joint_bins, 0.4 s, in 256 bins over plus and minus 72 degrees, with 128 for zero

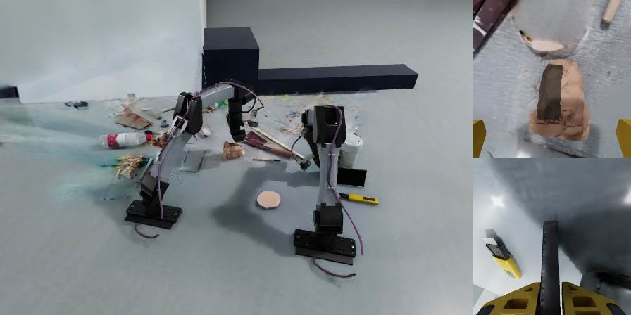R joints 12 129 98 -84 27 -78, 342 -317 49, -28 -52 -81, 94 1 -33, 10. L joints -27 135 132 -81 -3 37, 428 98 117, 12 0 -99, -90 -43 -11, 89. Camera -698 -183 850, 78 19 -60, 24 -97 -1

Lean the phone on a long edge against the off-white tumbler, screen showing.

128 129 130 127 128 127 0 128 128 128 128 128 128 242
